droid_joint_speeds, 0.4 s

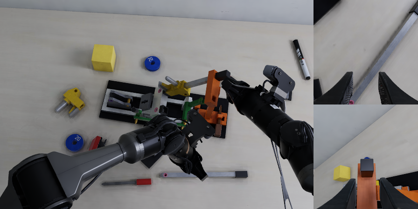R joints 13 81 -48 79 18 -34, 385 -153 229, 74 46 -50, -4 -71 -71, 27. L joints -53 113 -81 -13 47 1, 238 -73 87, 5 -30 -95, -72 -67 17, 31. Camera -1 -14 951, 40 4 -91, 10 -99 0

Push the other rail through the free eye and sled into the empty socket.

[0.00, 0.00, 0.00, 0.00, 0.00, 0.00, 0.73, -0.10, 0.13, -0.14, 0.10, 0.11, 0.52, 0.68]
